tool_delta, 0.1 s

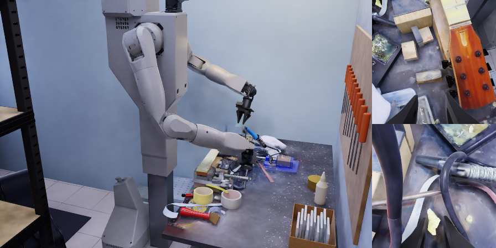R 341 898 1810, 12 73 68, 98 0 -17, 20. L 345 751 2094, -30 85 -44, -83 0 56, 30. Base. Camera 912, 0 34 94, 100 0 0

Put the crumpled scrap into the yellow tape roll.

R500500500500500500496 L500500500500500500501 B500500500
